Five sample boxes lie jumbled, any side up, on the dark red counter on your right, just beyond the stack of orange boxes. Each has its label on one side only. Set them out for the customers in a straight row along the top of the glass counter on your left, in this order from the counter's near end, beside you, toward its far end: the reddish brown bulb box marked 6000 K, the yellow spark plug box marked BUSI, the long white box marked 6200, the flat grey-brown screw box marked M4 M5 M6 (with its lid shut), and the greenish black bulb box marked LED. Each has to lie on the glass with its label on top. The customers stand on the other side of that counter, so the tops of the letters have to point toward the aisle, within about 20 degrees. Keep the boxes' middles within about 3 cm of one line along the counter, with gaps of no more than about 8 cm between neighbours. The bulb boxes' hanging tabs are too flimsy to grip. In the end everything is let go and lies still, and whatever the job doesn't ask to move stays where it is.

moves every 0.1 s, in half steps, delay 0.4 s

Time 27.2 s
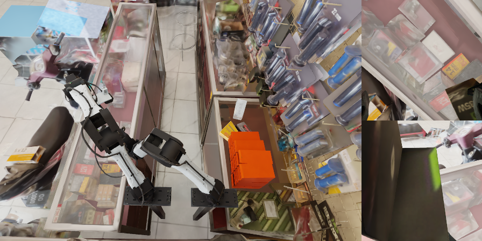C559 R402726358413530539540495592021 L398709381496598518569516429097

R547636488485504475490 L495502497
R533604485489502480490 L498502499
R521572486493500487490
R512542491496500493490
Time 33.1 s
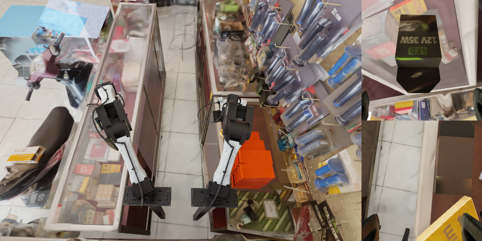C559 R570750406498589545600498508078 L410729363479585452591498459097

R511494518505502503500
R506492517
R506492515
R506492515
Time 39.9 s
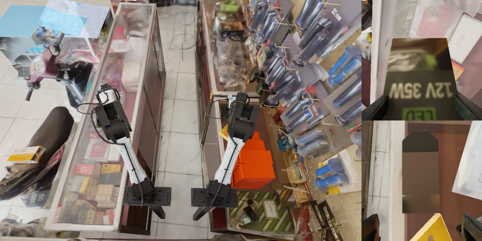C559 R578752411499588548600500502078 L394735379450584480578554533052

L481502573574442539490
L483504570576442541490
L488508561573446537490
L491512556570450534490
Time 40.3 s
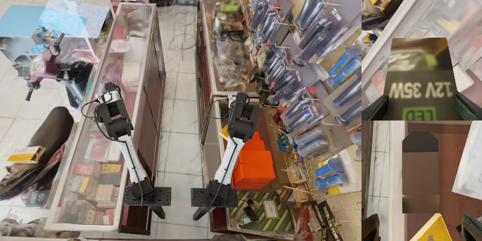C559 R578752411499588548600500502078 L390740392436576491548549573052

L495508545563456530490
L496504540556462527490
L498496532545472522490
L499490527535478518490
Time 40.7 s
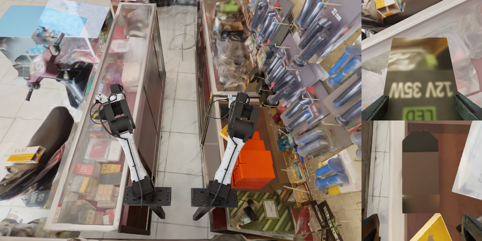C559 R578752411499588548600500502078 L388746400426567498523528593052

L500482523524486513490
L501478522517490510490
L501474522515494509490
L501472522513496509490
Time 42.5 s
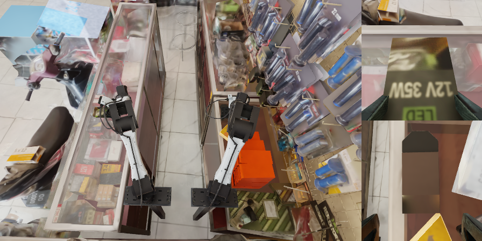C559 R578752411499587548600500502078 L387749407417555501500498600052

R491566521 L507560480485504498490
R493550520 L505542486489504499490
R491532515 L504520493493504498490
R493524512 L504514493491504498490
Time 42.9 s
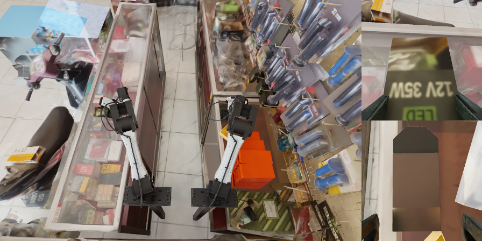C559 R579763414499587549600499502078 L386754408415553504501493600052

R490514509 L504514491491504498490
R489510505 L504514491491504498490
R488508503 L504514491491502498490
R488506503 L504514491493502498490
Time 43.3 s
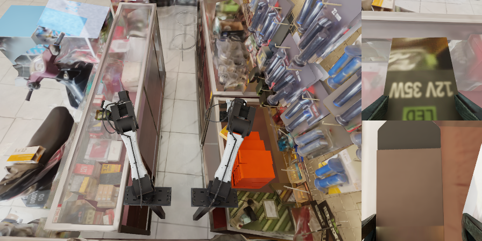C559 R580770416499587549600500502078 L387759407415553504501495600052

R488506503 L504514493493502498490
R488506503 L504512493493502498490
R490506502 L502510493
R494506501500498500494 L503508495498502499540
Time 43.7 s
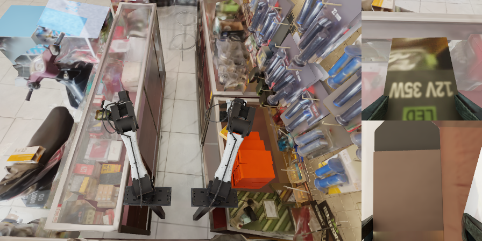C559 R580771417499587549600500502078 L387759407415553504501495600052

R498502500500500500494 L501504498500500498540
L502502500500500500523
hold
hold
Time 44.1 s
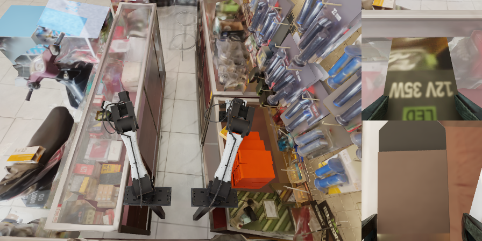C559 R579772417499587549600500502076 L387760406416553503502498600068

hold
R500498502500500500496 L500476506504500501500
R500500502500500500495 L499452513507500502500
R500500500500500500465 L503426512509500502500
R500502498500500500467 L505400511509500502500
R499484502502500500483 L508358516511502503500
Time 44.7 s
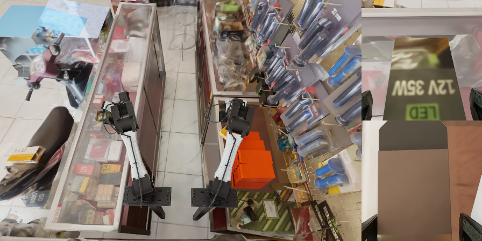C559 R579772417499587549600500502072 L387760406416554502502499600091

R499466511504500499486 L512328522516502504500
R494442516504500499486 L528324522512518497500
R487416522506500499486 L545334522506534492500
R476386529507500502490 L561376530499556486500
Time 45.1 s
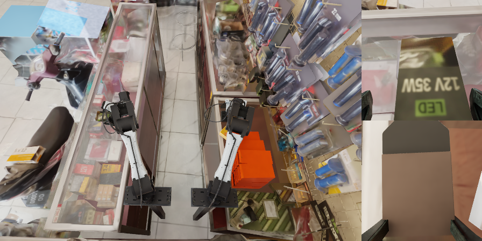C559 R579772418499587549600500502051 L388755404416555501503503600091

R468362537509500504490 L572416540494574483500
R442360539508504523490 L584452547488586484500
R417366537506510542490 L591472549484594487500
R395384524501514560490 L599476556488600495500
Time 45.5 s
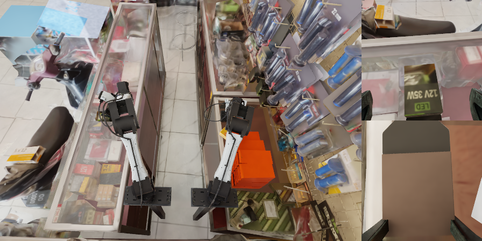C559 R576769417498589546600501502051 L394732406418556512514499599091

R382398513493518572490 L603472559494602500500
R379404504488518575490 L609468557497604505500
R381402501485520578490 L615466554500604510500
R384400496481520579490 L619466548506604515500
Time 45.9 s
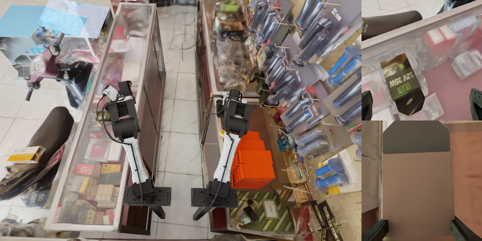C559 R565757418486590541599516497051 L405730412433562540552503585091

R385400492476520578490 L624464543510604516500
R387404487472518577490 L629464536513604519500
R390408480468516578490 L631462531518604522500
R395418477462516578490 L635460522523602525500
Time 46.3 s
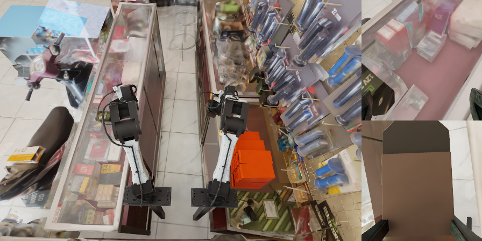C559 R550753415462587532588544484051 L417731418452562562582506557091

R400428470456514579490 L637464513525602527500
R409444467455510575490 L639472502527600526500
R417460463454508571490 L639482494531600525500
R432468468460506562490 L639496479531598525500
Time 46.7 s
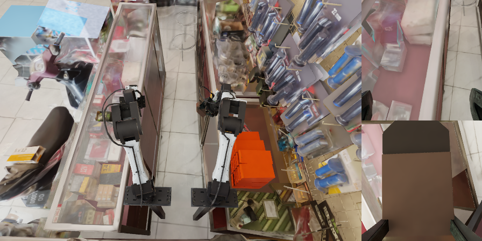C559 R534745411436574522565567464051 L433732422481556581598513514091

R444466475468504553490 L640516465531598525500
R459462485480502542490 L639522453533596523500
R471464493488502534490 L635518446536596520500
R481468499496502526490 L630520434539594517500
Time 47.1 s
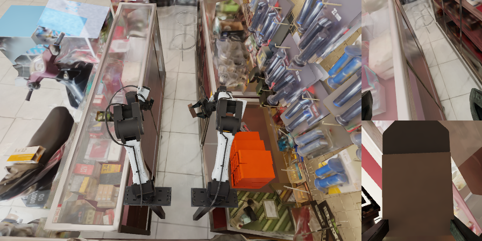C559 R521741405416554510540572443051 L450727425513542590592528474091

R488474501499502519490 L626522427543594514500
R492478500500502515490 L617528417540592511500
R494480500499502513490 L610530413539588507500
R494482500499500511490 L590518424539578500500
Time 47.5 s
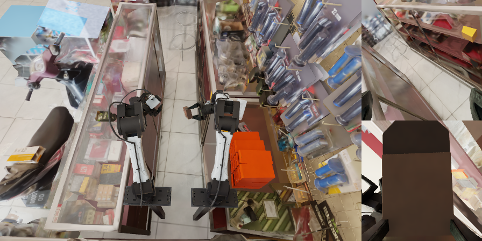C559 R515739402409541505527569433051 L468731421546531583570545444091

R494484500500500510490 L576510433536568497500
R496486501502500508490 L556500451528552495500
R496490501503500505490 L545494464521542495500
R498494500 L530486478517530496500
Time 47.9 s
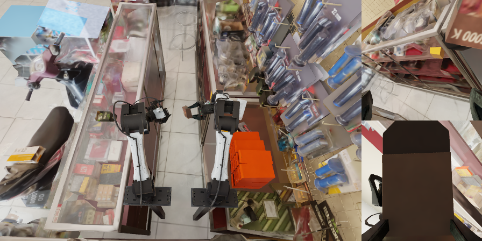C559 R514738402407537505524569432051 L486740409577521561538561430091

L519482487514520497500
L512482491510516498500
L509484494507514496500
L509484494507512496500
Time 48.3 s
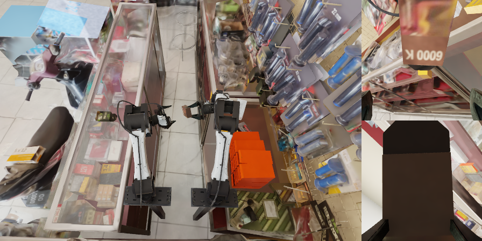C559 R514737402406534505522570432051 L492743404586516548527566430091

L507484494505512497500
L507488494503510497500
L505492497501506498500
L502494500
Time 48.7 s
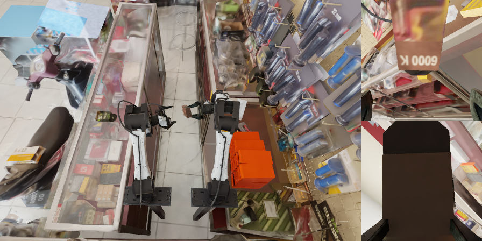C559 R514736402406534506521570432051 L493742403588514546525568431091

L502496500
hold
hold
hold
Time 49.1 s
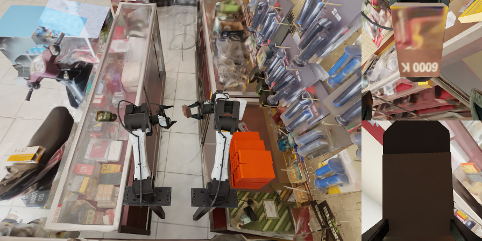C559 R514736402406534506521570432051 L494741402590512542523569431091

hold
L508500506
L517502510
L535506518
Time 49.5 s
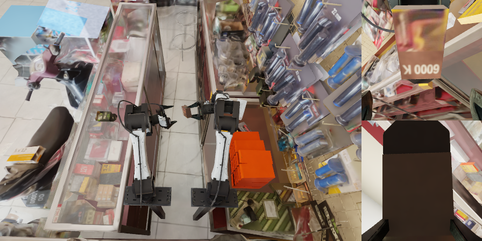C559 R514737402406534505521570432051 L494740402590512541522570432091

L546512526496494501500
L553518530494492501500
L552518536494490501500
L542516535494490501500
L531516533494490501500
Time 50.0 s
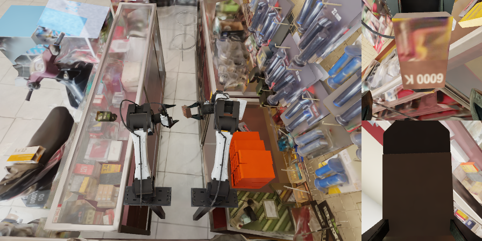C559 R514737402406534505521570432051 L499739403591511539521571433091

L517514527496490501500
L510514522496490501500
L502514516494490501500
L497512513496492501500
